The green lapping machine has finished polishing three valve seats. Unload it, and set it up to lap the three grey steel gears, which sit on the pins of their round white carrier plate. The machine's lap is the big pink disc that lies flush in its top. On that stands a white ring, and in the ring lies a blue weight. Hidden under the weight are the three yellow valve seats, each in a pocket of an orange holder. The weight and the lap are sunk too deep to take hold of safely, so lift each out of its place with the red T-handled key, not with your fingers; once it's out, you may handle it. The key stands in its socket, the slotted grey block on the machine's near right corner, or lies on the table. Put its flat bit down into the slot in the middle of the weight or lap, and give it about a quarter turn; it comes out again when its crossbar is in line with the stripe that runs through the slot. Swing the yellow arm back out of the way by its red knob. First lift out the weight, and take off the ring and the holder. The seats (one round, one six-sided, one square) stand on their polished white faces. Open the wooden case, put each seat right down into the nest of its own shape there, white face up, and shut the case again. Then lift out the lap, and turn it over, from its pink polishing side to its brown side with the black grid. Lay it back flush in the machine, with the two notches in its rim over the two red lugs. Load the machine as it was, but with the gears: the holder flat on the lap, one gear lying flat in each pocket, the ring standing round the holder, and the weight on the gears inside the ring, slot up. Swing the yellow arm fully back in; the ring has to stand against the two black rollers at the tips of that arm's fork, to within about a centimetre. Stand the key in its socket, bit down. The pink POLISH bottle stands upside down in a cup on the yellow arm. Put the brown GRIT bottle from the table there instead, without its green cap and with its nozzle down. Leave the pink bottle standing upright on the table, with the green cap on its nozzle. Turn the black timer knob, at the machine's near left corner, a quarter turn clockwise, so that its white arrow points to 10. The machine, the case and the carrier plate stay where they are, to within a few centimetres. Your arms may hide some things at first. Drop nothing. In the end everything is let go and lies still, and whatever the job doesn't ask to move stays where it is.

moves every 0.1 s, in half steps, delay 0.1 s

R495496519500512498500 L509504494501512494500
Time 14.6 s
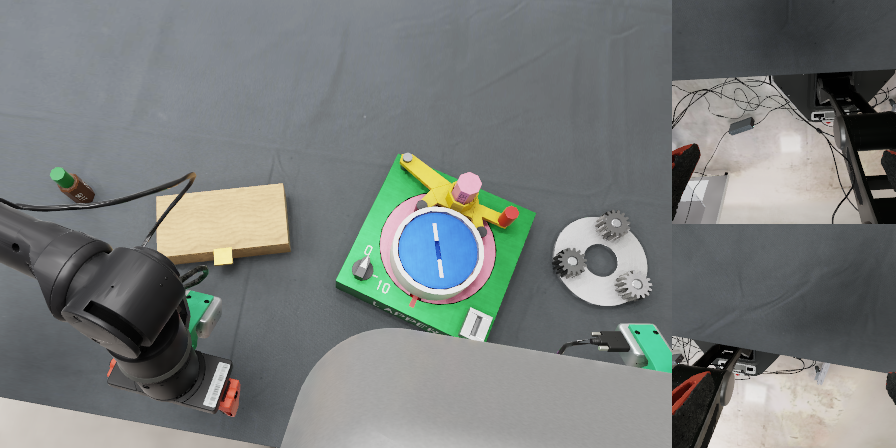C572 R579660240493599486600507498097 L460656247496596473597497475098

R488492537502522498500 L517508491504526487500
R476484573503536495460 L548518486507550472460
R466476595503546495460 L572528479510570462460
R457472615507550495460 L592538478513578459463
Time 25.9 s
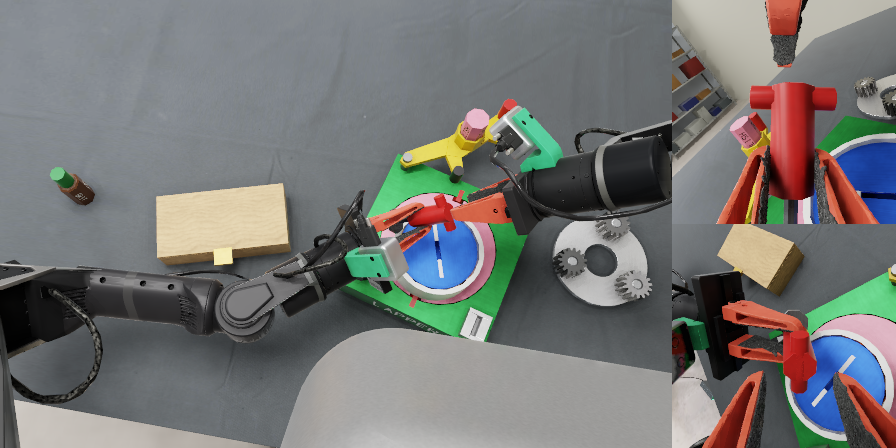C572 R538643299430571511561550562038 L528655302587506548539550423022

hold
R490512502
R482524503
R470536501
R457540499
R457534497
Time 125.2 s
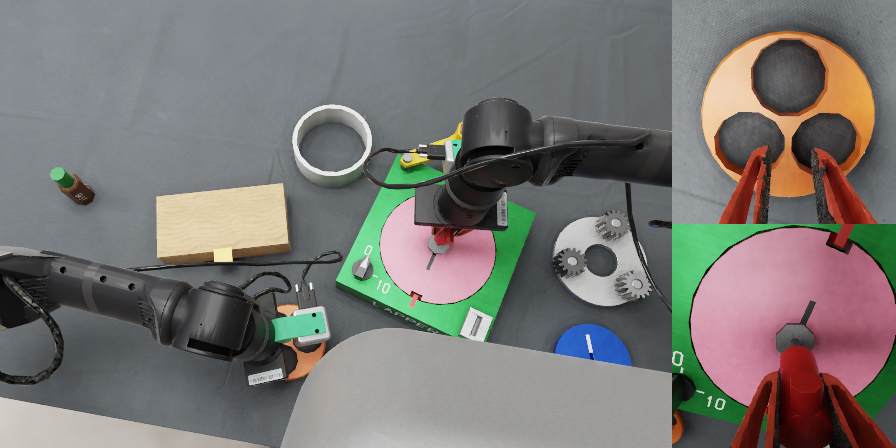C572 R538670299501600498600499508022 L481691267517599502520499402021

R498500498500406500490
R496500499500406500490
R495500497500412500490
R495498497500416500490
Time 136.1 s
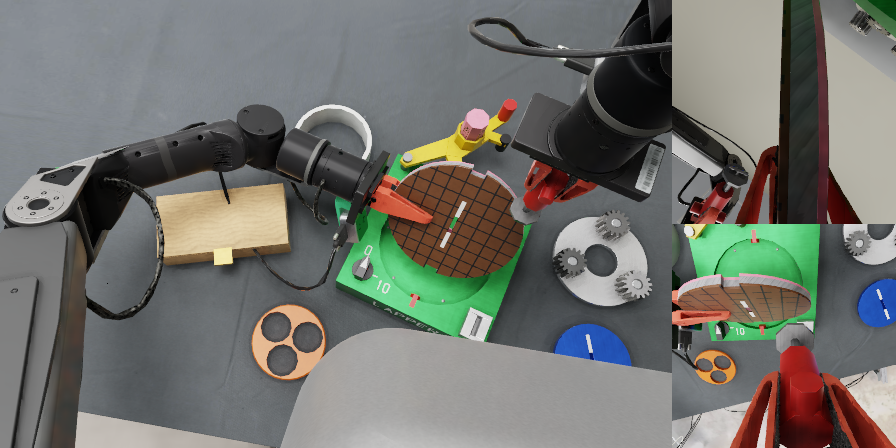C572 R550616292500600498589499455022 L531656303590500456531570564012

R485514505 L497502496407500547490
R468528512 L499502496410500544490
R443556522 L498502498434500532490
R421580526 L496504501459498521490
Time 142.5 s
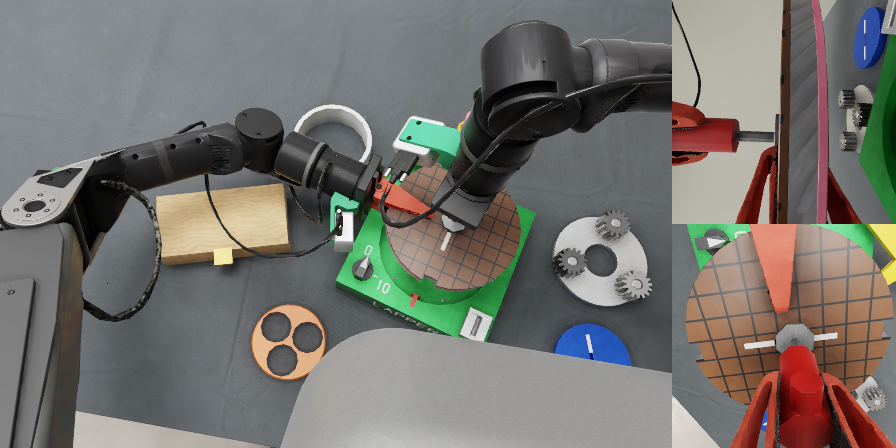C572 R538642299503600501547498588022 L531657302590500457500600500012

R497502496
R497502496
hold
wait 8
L500500500500500500524
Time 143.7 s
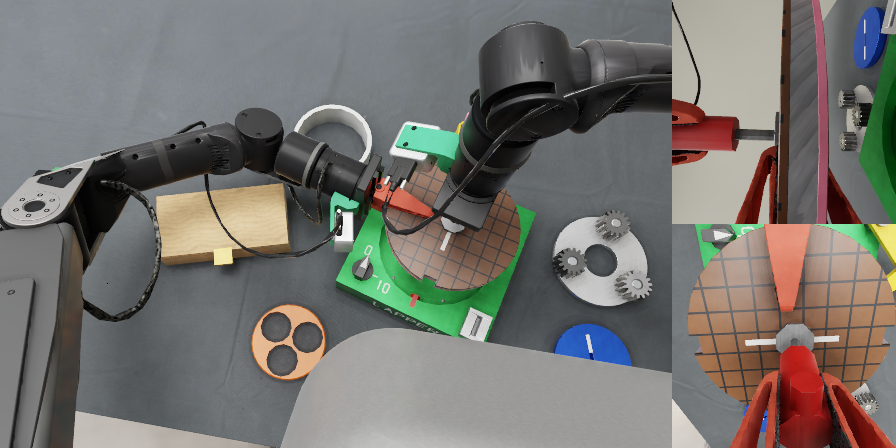C572 R538642298503600501545498589022 L531657302590500457500600500012

L500500500500500500524
L500504500502500502517
R503494504 L500510500
R503494506 L500510498
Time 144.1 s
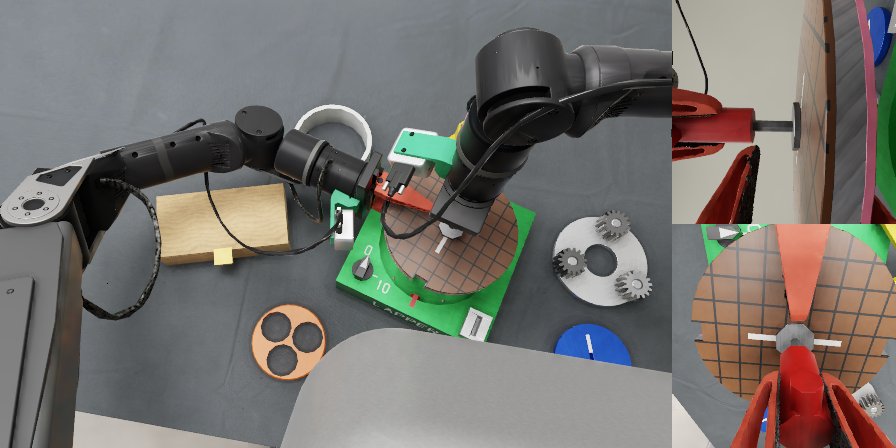C572 R538643297503600499545500589022 L531656302590499456501600500034

R503494506 L500508498
R503494506 L500506498
R503496504 L500504498
R501498504 L500504498
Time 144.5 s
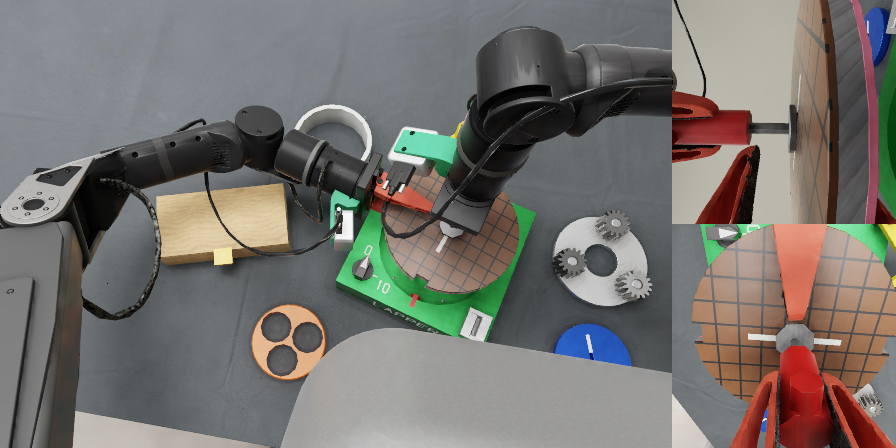C572 R538643297503600499545500589022 L531656302590500456500600500034

L482506511
L464506527
L435506544
L414502554
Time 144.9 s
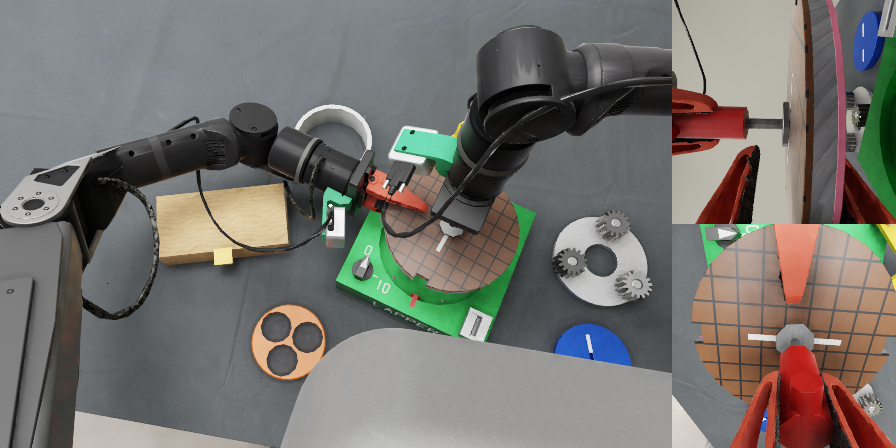C572 R538642297503600499545499589022 L523657306589499454500600499034

L415500549502498502500
L431500536506500501500
R500514500 L459502499530518495500
R498530502 L477504472551534489500
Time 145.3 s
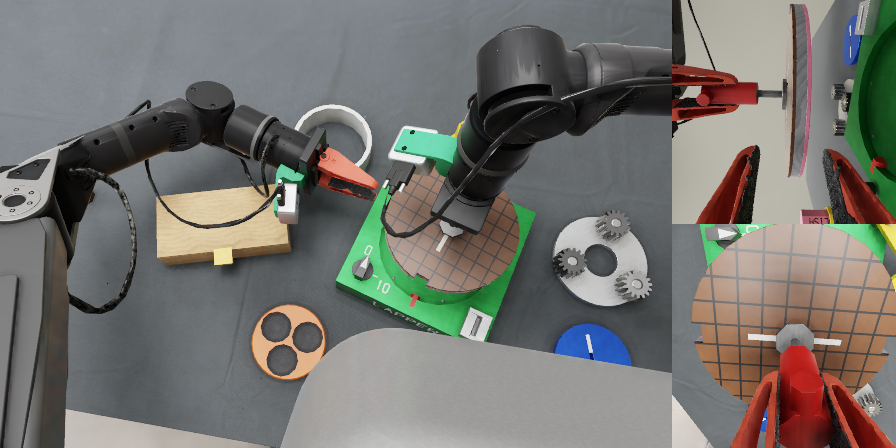C572 R538643298503600500545499589022 L511657310587503451501600508034

R494564501500502500490 L479508449562546483500
R494590499498504500490 L480512430567554478500
R495590495 L467520425567558474490
R496582490494502499490 L455524427564558471490
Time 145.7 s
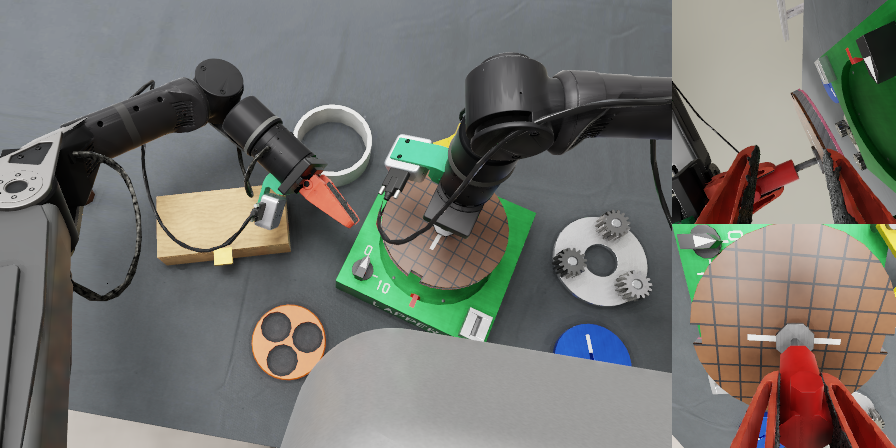C572 R537656299502600501547498588022 L506661297566521428527583549030

R499552494 L449528430562558469494
R504530497 L446530432559560467500
R504516499 L445530439557562466500
R504510501 L448530444555562464500
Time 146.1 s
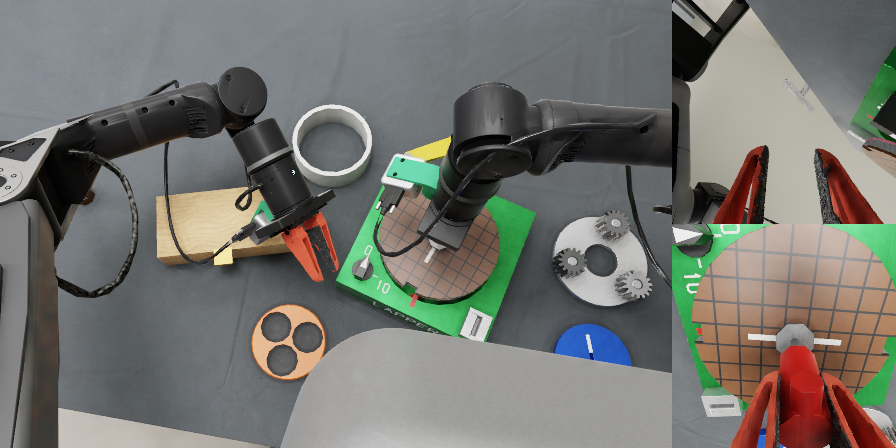C572 R537662299503600500547499588022 L497668283539543419568545557024

R502506500 L449530450552564462500
R500504500 L449530454550566463500
R500504500 L455528461548566461500
L460526466548568461500
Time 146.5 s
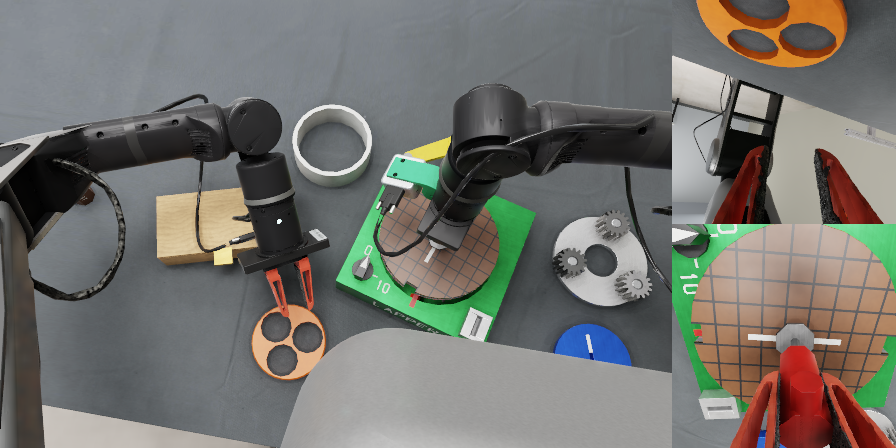C572 R538663299503600500547499588022 L486675272513568428598500519024

L465524474546568464500
L469522475546568464500
L476520480544570464500
L478516481545572466500
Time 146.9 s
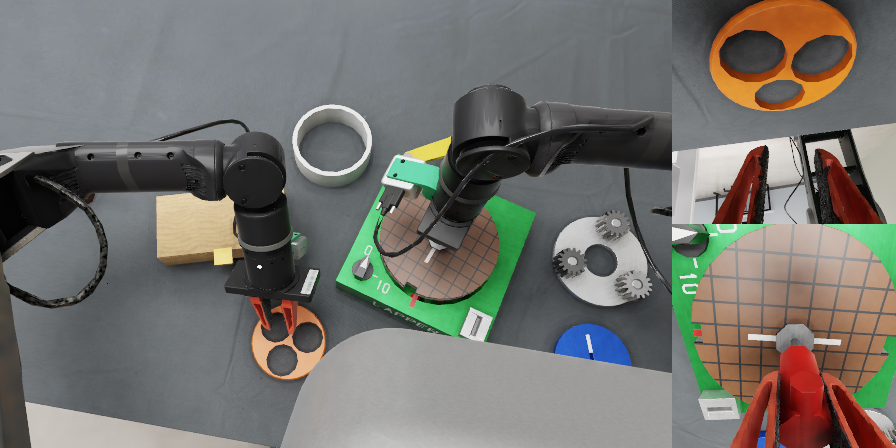C572 R538663299503600499547499588022 L482679269504586449593478471024

L485512484545572468500
L488510480543572468500
L493508483546572472500
L495506483548570473500
